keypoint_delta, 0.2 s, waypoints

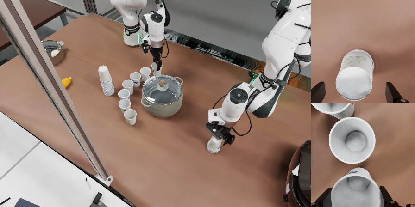R 1 989 1076, -1 100 -1, -29 1 96, 72. L 319 989 526, 0 100 1, -62 -1 78, 89. Camera 1090, 0 80 61, 100 1 0

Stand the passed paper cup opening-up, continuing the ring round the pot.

R499520493492501542515500466 L496517495497501504503500497
